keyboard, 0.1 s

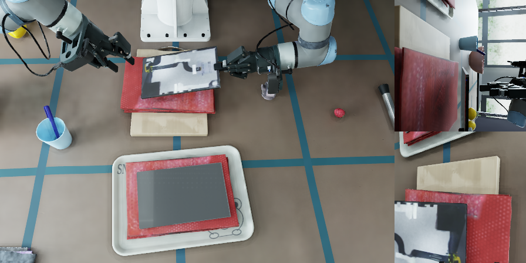R -182 661 508, 53 85 2, -85 53 -3, 60. L 94 674 519, -97 25 -3, -25 -97 -1, 6. Camera 799, 4 91 41, 100 -5 0

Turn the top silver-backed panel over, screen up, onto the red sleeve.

R> r6 l2 x1 L> r5 j1 x5
